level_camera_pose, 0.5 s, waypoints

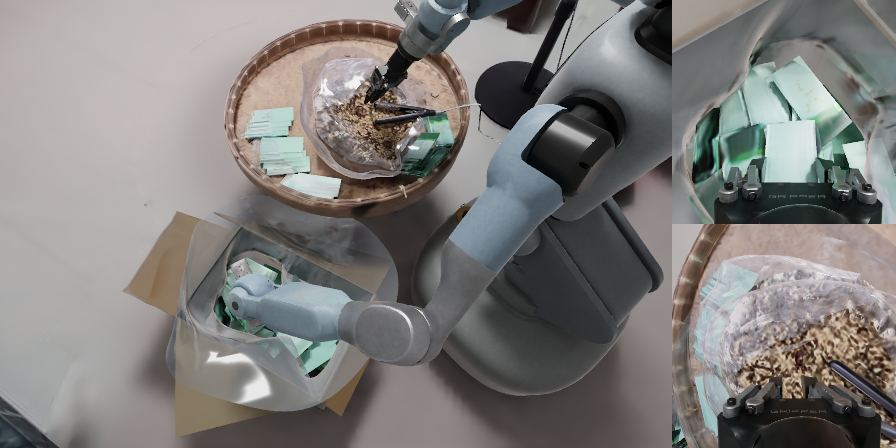R 81 848 780, -45 89 -3, 77 41 49, 21. L -218 1144 347, -14 95 28, 89 0 45, 53. Camera 1406, -1 89 45, 100 1 0
R520712445455589497577541549021 L445786337486595528589500545053

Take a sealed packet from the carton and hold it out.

R522707446454589498577541550022 L445786337486595528590500544046
